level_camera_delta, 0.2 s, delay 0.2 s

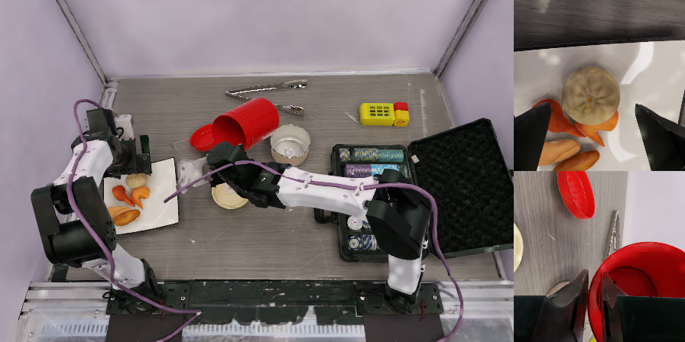R -101 762 501, -49 49 72, -1 -83 55, 11. L -373 871 511, -4 90 44, 99 -1 10, 81. Camera 943, -3 86 50, 100 3 0

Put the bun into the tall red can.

R500500500500500500489 L498528500502500500499
